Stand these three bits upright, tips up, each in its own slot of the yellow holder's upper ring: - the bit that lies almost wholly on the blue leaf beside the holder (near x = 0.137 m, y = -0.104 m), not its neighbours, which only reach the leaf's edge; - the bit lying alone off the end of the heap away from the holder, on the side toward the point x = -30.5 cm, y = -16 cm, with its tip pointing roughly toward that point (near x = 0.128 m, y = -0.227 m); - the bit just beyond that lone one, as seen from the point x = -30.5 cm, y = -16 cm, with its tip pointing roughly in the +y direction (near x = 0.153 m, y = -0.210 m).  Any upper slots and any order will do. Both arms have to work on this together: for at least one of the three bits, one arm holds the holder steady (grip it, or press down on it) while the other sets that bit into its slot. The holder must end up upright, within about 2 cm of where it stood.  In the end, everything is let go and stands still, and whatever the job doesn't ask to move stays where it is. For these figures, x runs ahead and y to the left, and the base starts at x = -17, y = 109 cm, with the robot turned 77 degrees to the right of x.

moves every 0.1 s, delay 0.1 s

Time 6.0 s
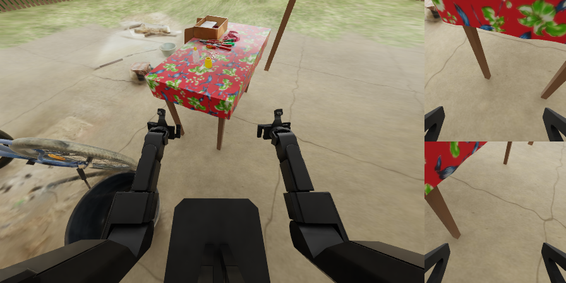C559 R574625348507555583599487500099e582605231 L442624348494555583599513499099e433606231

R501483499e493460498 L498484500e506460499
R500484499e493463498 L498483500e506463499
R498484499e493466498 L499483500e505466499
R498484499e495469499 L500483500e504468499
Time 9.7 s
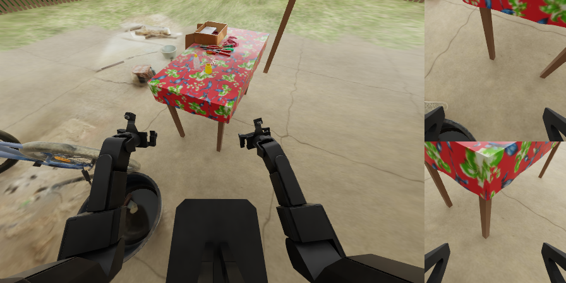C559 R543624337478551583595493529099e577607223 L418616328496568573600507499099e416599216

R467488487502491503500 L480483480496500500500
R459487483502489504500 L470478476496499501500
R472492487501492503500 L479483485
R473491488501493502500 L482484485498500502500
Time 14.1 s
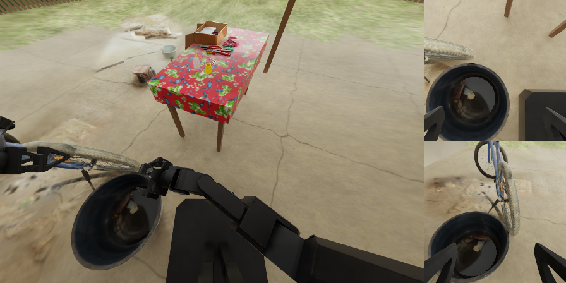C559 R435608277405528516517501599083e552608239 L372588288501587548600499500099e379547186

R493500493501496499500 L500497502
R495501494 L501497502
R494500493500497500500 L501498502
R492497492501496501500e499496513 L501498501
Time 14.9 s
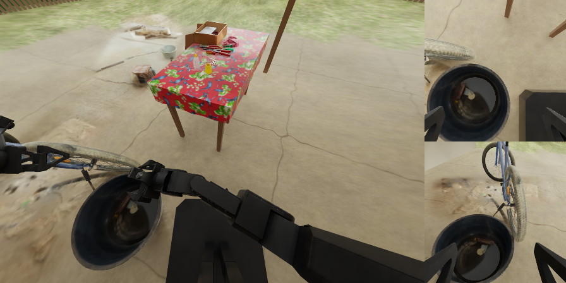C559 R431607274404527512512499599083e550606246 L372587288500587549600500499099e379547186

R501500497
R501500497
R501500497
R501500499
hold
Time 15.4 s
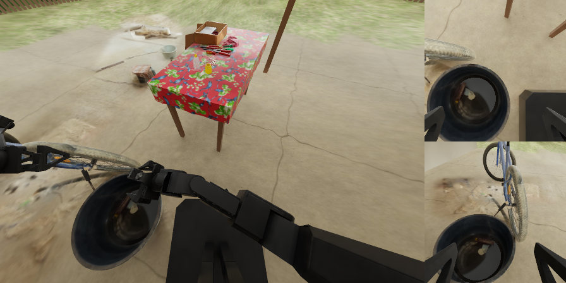C559 R430607273404527511511500599083e550606246 L372587288500587549600500499099e379547187

B504498499
B509495498
B513493498
B516490497
B517489497
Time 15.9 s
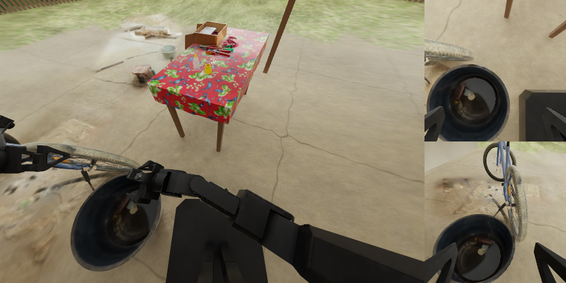C559 R430607273404527511511500599083e550606246 L372587288500587549600500499099e379547187

B517489496
B517489496
B518489496
B518488496
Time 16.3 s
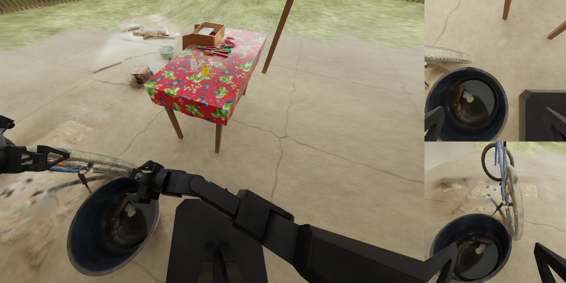C559 R430607273404527511511499599083e550606247 L372587288500587549600500499099e379547186

B518488497
B518488497
B518488496
B517489496
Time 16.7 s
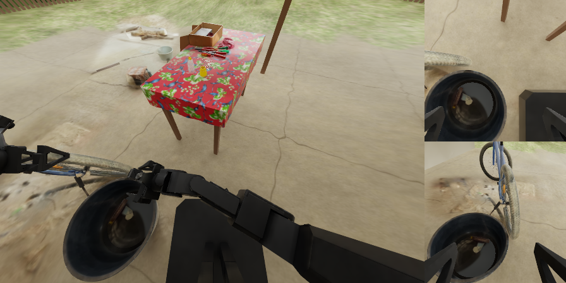C559 R430607273404527511511499599083e550606246 L372587288500587549600500499099e379547186

B517489496
B517489496
B517489497
B518489497
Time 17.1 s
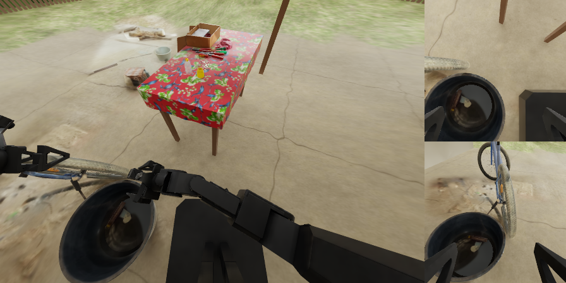C559 R430607273404527511511499599083e550606246 L372587288500587549600500499099e379547187

B518488497
B518488496
B518488496
B518489496
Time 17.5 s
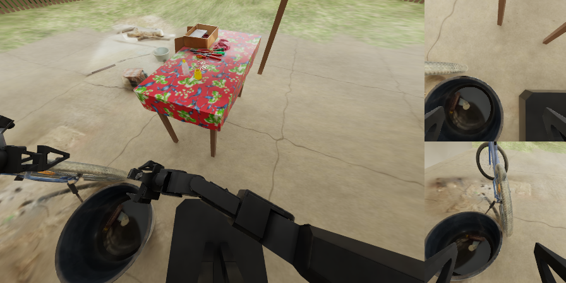C559 R430607273404527511511499599083e550606246 L372587288500587549600500499099e379547186

B518489496
B517489496
B517489497
B517488497
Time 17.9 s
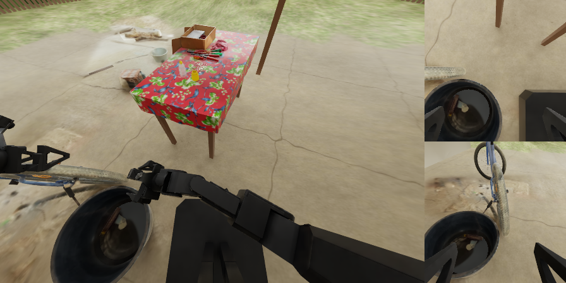C559 R430607273404527511511499599083e550606246 L372587288500587549600500499099e379547186

B517488497
B518488496
B518489496
B518489496
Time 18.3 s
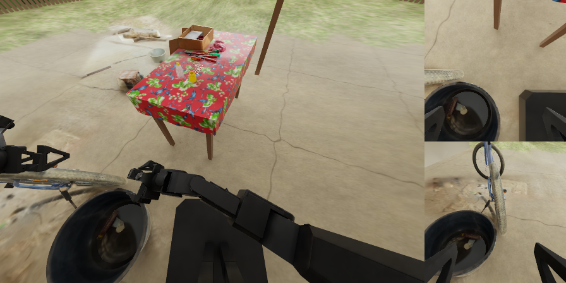C559 R430607273404527511511499599083e550606246 L372587288500587549600500499099e379547186

B518489496
B518489497
B517489497
B517489496
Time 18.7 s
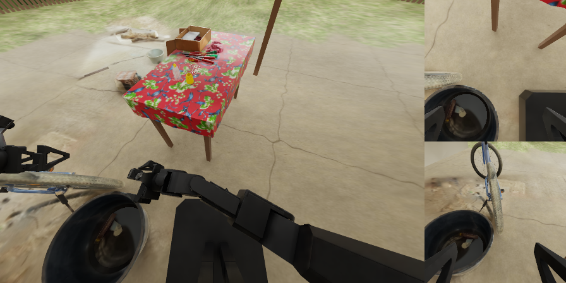C559 R430607273404527511511499599083e550606246 L372587288500587549600500499099e379547186

B517488496
B517488496
B518488497
B518489497
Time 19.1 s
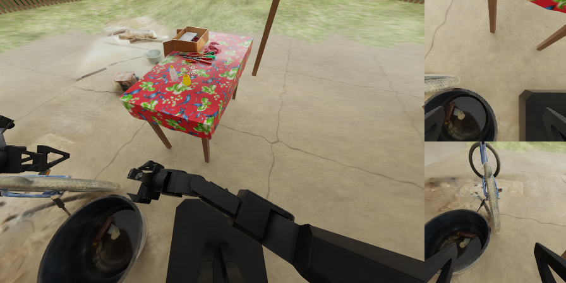C559 R430607273404527511511499599083e550606246 L372587288500587549600500499099e379547187

B518489496
B518489496
B518489496
B518489496
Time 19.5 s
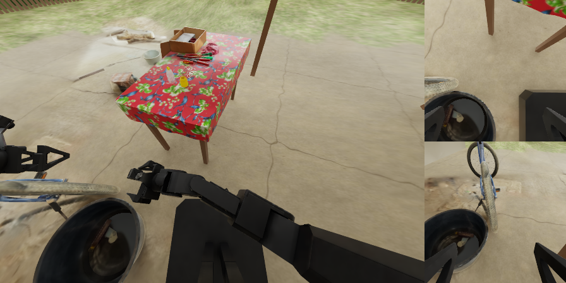C559 R430607273404527511511499599083e550606246 L372587288500587549600500499099e379547186

B517489497
B517488497
B517488497
B518488496
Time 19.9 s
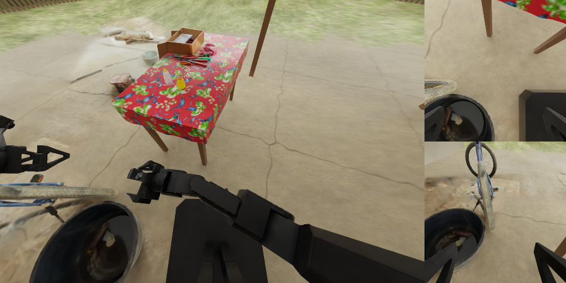C559 R430607273404527511511499599083e550606247 L372587288500587549600500499099e379547187

B518489496
B518489496
B518489496
B517489497
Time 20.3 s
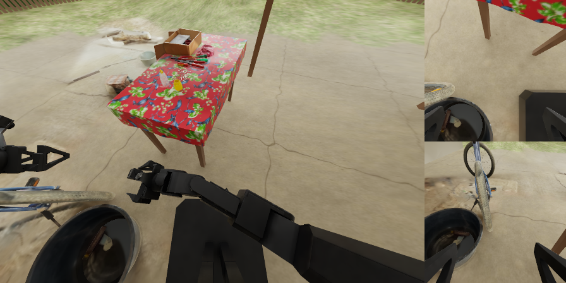C559 R430607273404527511511499599083e550606246 L372587288500587549600500499099e379547186

B517489497
B517489497
B518489496
B518488496
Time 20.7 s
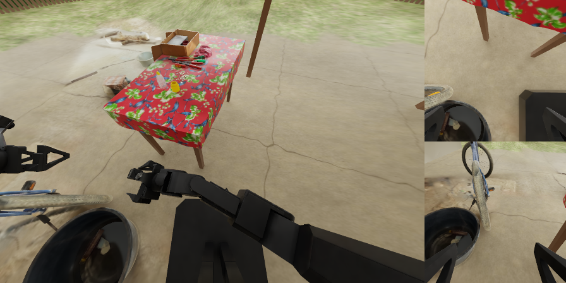C559 R430607273404527511511499599083e550606246 L372587288500587549600500499099e379547187

B518488496
B518488496
B518489497
B518489497
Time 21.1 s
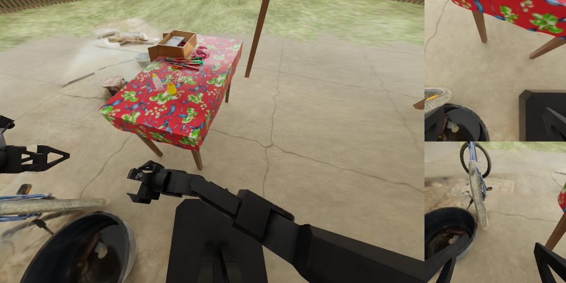C559 R430607273404527511511499599083e550606246 L372587288500587549600500499099e379547186

B517489496
B517489496
B517489496
B517489496
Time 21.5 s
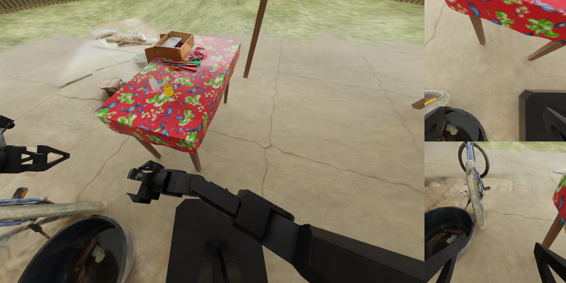C559 R430607273404527511511499599083e550606246 L372587288500587549600500499099e379547186

B518489497
B518489497
B518488497
B518488496
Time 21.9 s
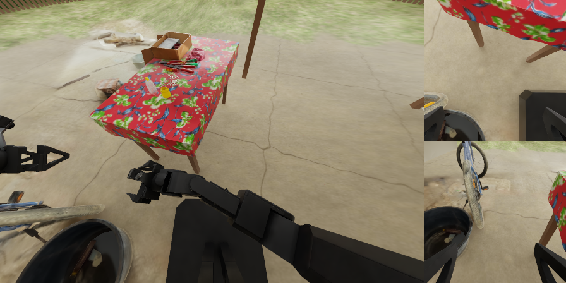C559 R430607273404527511511499599083e550606246 L372587288500587549600500499099e379547186

B518488496
B518489496
B518489496
B518489496
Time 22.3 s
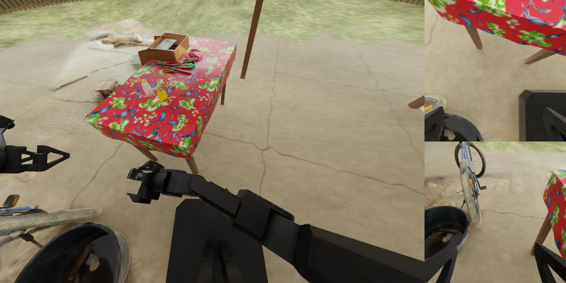C559 R430607273404527511511499599083e550606246 L372587288500587549600500499099e379547186

B517489497
B517489497
B517489496
B518489496
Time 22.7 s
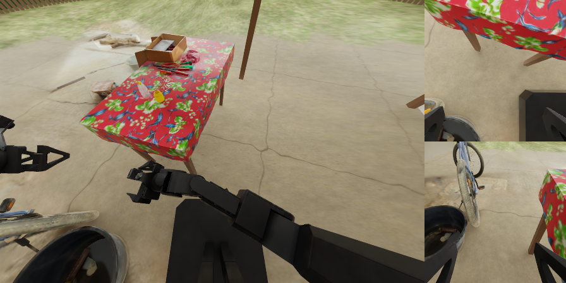C559 R430607273404527511511499599083e550606246 L372587288500587549600500499099e379547187

B518488496
B518488496
B518488497
B518489497
